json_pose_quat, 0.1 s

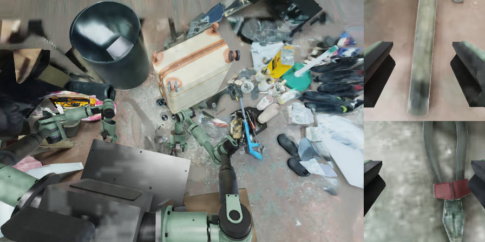R 248 -177 53, -50 -7 -86, -20 98 3, 67. L 211 297 91, -58 14 -80, 23 97 0, 49. Camera 175 -213 1311, 22 4 -97, 21 -98 1
{"right": {"position": [0.248, -0.177, 0.053], "rotation": [0.264, 0.100, -0.959, 0.011], "gripper": 0.067}, "left": {"position": [0.211, 0.297, 0.091], "rotation": [0.311, -0.111, -0.943, -0.037], "gripper": 0.049}}

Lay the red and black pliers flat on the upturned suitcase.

{"right": {"position": [0.249, -0.153, 0.047], "rotation": [0.265, 0.069, -0.962, -0.012], "gripper": 0.068}, "left": {"position": [0.252, 0.287, 0.114], "rotation": [0.285, -0.078, -0.955, -0.023], "gripper": 0.050}}
